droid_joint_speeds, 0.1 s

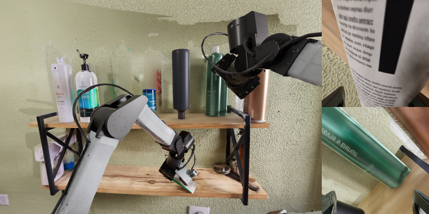R joints 23 48 75 -39 37 53, 258 -232 449, 95 -26 -16, -29 -64 -71, 80. L joints -44 120 77 -22 -31 88, 394 -35 37, 62 10 -78, -66 60 -45, 63. Camera -234 5 444, 99 -1 -16, -1 -100 -2

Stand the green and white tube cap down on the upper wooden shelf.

[0.00, 0.00, 0.00, 0.00, 0.00, 0.00, 0.19, 0.05, 0.02, 0.01, 0.02, 0.07, 0.01, 0.37]
